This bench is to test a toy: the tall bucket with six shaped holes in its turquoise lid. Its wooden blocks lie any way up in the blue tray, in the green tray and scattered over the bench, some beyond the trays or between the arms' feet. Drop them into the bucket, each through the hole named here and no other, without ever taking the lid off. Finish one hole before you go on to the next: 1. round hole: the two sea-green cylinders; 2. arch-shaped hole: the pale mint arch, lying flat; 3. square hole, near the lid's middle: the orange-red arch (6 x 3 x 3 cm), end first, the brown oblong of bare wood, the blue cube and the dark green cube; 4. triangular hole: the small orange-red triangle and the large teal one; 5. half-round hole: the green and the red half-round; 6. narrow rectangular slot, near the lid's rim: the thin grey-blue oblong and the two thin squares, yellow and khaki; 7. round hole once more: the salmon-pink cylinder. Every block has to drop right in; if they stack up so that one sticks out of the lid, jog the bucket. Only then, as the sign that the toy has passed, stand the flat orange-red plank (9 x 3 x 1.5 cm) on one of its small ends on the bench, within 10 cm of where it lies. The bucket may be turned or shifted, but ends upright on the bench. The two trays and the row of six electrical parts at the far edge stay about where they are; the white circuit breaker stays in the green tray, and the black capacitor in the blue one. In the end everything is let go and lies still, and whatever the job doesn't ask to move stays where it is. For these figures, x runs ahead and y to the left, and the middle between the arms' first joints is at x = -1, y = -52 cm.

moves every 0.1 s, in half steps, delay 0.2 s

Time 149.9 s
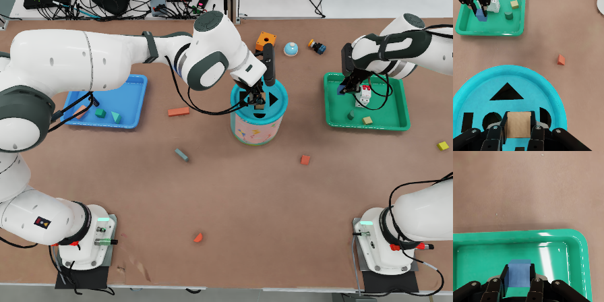C569 R612736410480598502511500599030e630597316 L526695374543590498496500400030e398602318

hold
hold
hold
hold
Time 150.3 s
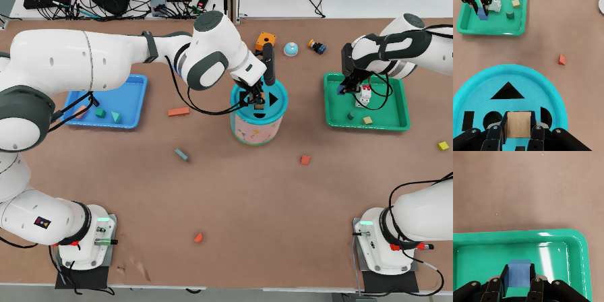C569 R612736410480598502511500599030e630597316 L526695374543590498497500400030e398602318

hold
hold
hold
hold
hold
L496498501
L496498501
L498498500
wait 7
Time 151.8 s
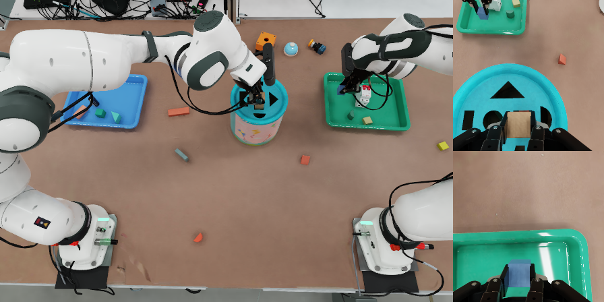C569 R612736410480598502511500599030e630597316 L526695374543590498497500400030e398602318

hold
L498504500
L498506500
L498508500
L500510500
L500510500
L502512500
L502512500
L504514501
L504514501
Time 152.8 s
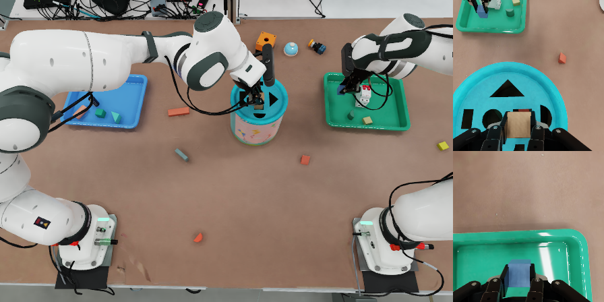C569 R612736410480598502511500599030e630597316 L525695374542591498497500400030e398602318

L504516501
L504514503
L506512503
L506512503
L506512503
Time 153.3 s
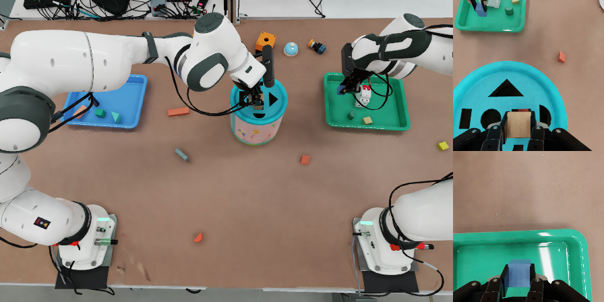C569 R612736410480598502511500599030e630597316 L525696374542591498497500400030e398602318

L506512503
L506510503
L506508503
L506504503
L506502503
L506498503
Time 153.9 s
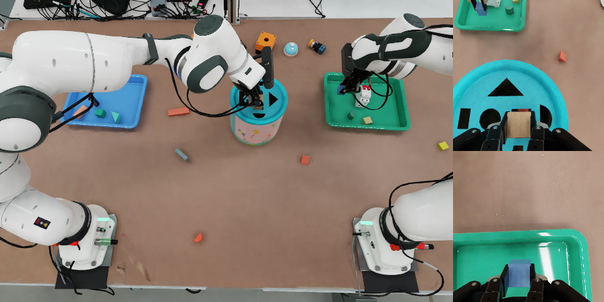C569 R612736410480598502511500599030e630597316 L525698374542591499497500400030e398602318

L504496501
L504496501
L504496501
L504496501
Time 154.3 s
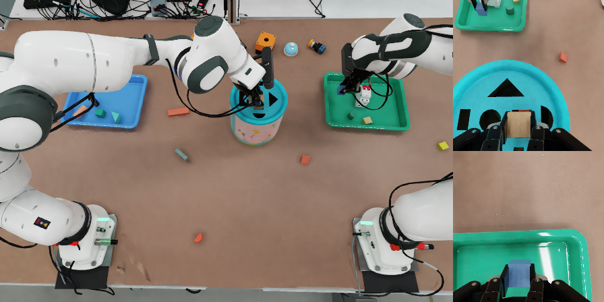C569 R612736410480598502511500599030e630597316 L525698374543590499497500400030e399603318

L504496501
L504496501
hold
hold
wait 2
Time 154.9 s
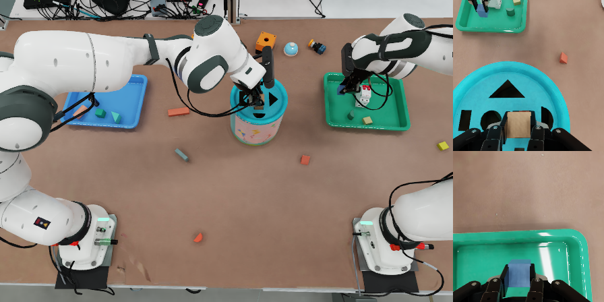C569 R612736410480598502511500599030e630597316 L526697374543590499497500400030e399603318

hold
L498504498
L498506498
R494490499 L498506498498500500514
R490478497500498500490 L498504498498500500509
R471456490 L498502500500500500509
R456434482500496500490
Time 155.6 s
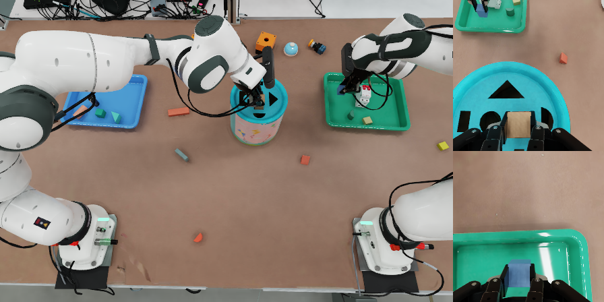C569 R612736410480598502510500599030e630597316 L526698374543590499497500400033e399603319

R453424475
R446414468
R443412462500496498490
R439414457
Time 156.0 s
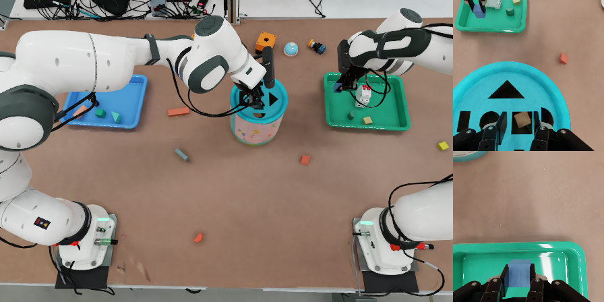C569 R606731410479598502509500600030e629596313 L526698374543590499497500400039e399603319

R457436462
R457438460 L498494500
R456440456500498498490 L498486498
R448436451 L498480500
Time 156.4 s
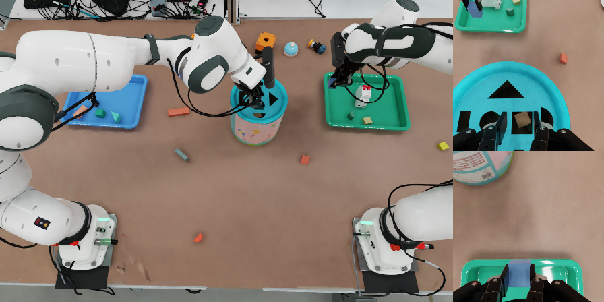C569 R597720407479598501507500600030e627592306 L526698374543590499497500400039e399603319

R460446456 L496482499
R456442456 L494472499
R454442453501498496490 L490464499
R446436450 L488454498
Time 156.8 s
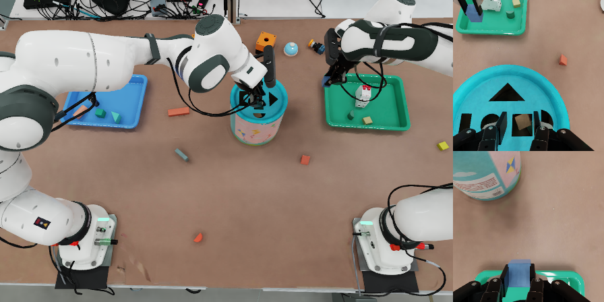C569 R588713404478598501506501600030e626591301 L527697375544590499497500400039e399603319

R459448458 L486458498
R455444460 L460466501
R451444461 L433474501
R445442460 L413480500499498504500
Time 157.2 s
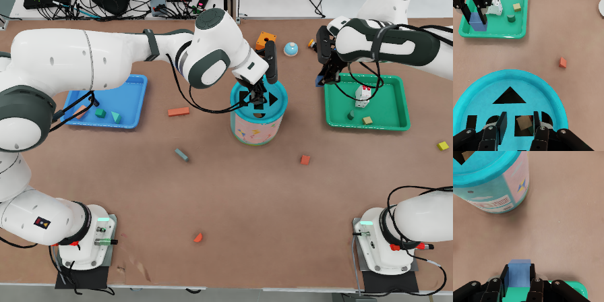C569 R580706400479598500505501600030e625589296 L527692375544590499496501400039e398602318

R437438459 L393492498503500506500
R435436461502498498490 L382500494505502509500
R435436461 L378504491505504509500
R435438461 L378508491507504507514
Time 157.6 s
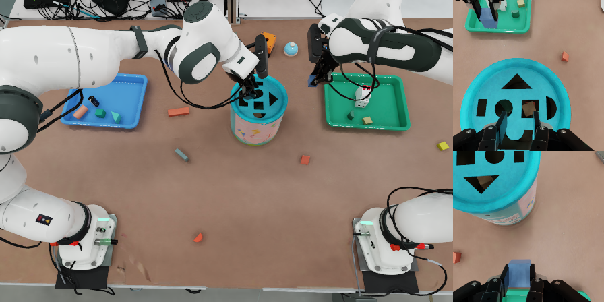C569 R570699395479598500505501600030e624588292 L519691378543590500497501400039e394599315

R433440461501498496490 L378510493507506507514
R432444463 L380512494507504507512
R430446462500498498490 L383512496509504507500
R430450464500496498490 L383512498509504507500
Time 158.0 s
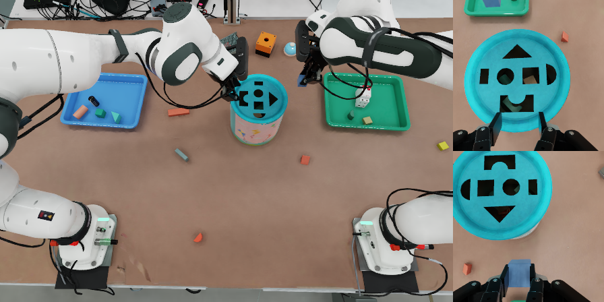C569 R558691390478598500504501600030e623588288 L504693379539592501494503400052e388594309

R430454464 L387512499509506507500
R428460462 L385512500509506507500
R425466461502496498490 L385512502509506507500
R422472463 L385512502509504507500
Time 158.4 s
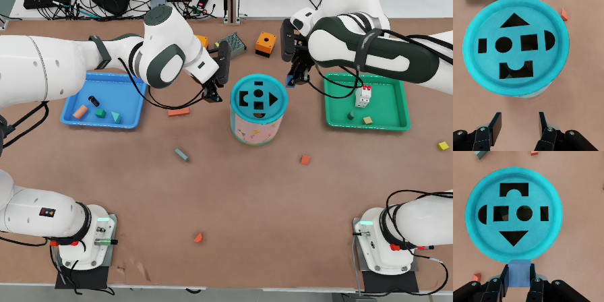C569 R547685385478598499502501600030e622588287 L489696380535594502490506401053e385591302

R426488466500496498490 L385512502509504507500
R427502472500496498490 L385510502509504507500
R429514476 L385510502509506507500
R439528486 L385510502509506507500
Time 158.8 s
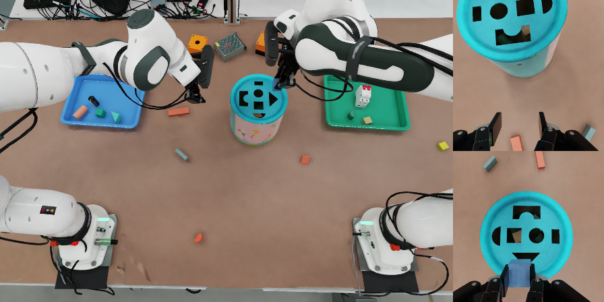C569 R535682379478598500500500600030e620588287 L475699382530595504486508401053e383589296

R448538493500498500490 L385510500509506507500
R456542498 L387510501507504507500
R467540502 L389510501507504509500
R473538502 L389510501507504509500
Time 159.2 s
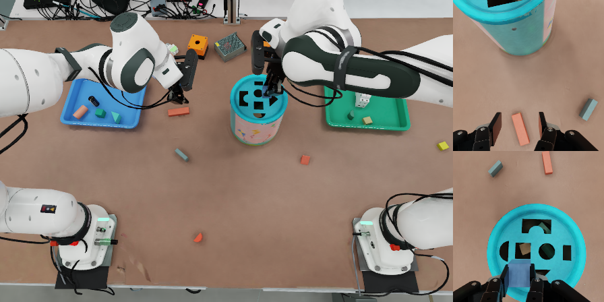C569 R527685375479598499499501600030e618588289 L460703383526597505482510402053e381588292

R477534503 L391512501507504509500
R484530502 L389512501505504509500
R488528502 L387514503505504509500
R490526501 L387514503505506509500
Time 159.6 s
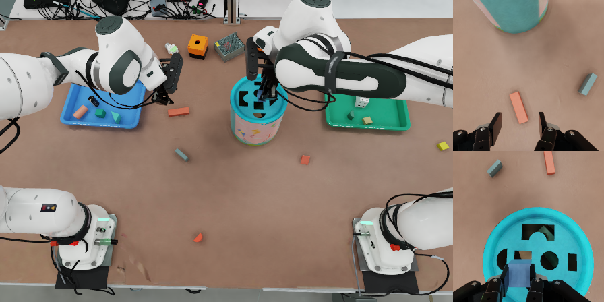C569 R524691375479598498499502600030e617590293 L446707385521598506479510403053e380587289

R492524499 L385514502505506511500
R494522497 L385514502505504511500
R496522497 L387514503506504513500
R496520497 L387514503505504511500
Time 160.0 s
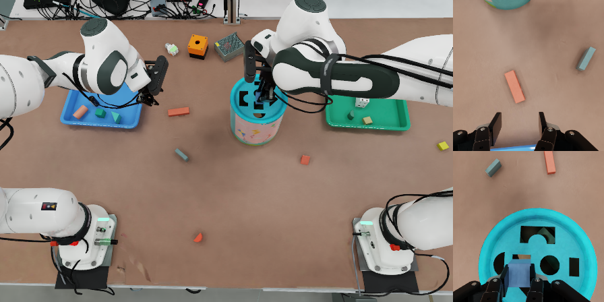C569 R523694375479598498499502600030e616590295 L432711386518598505476509403053e379587287

R496518497 L389514503505504511500
R496516497 L389514503505502511500
R496514497 L388516505503502510500
R498514498 L391518503503502510500
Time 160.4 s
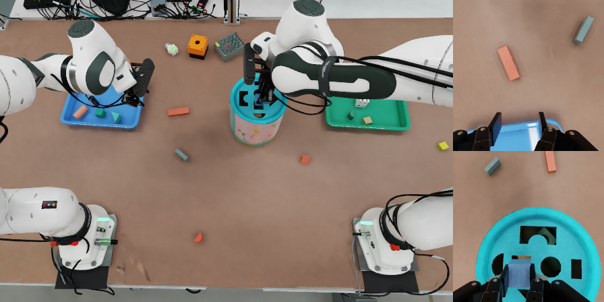C569 R523696375479598498499502600030e615590296 L418714388513599504474508404053e377587288

R498512498 L393518504503502508500
R498512498 L395522504501500508500
R498512498 L394526506501498506500
R498512498 L398528506499498506500
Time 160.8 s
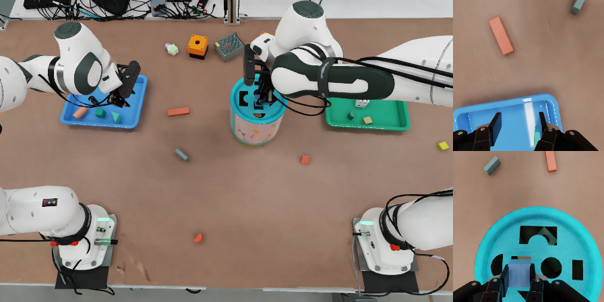C569 R523697375479598498499502600030e615591296 L403718389508600504474506404053e376587289

R496514497 L398534508499498506500
R496514497 L400536509497498506500
R496514497 L402538509
R498514498 L404540511497496504500
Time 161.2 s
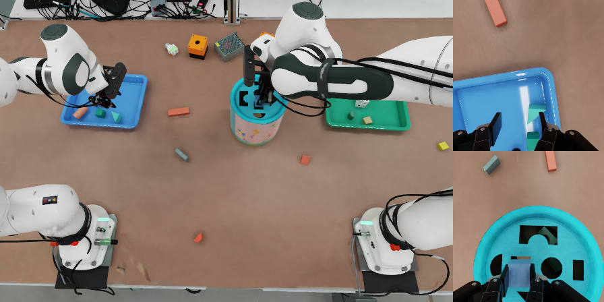C569 R523698375479598498499502600030e615591296 L388721390504600503476504403053e373587291

R498514498 L406538511
R498512498 L424532510498496502500
R498510498 L434528511
R498508498 L444522513498498500500
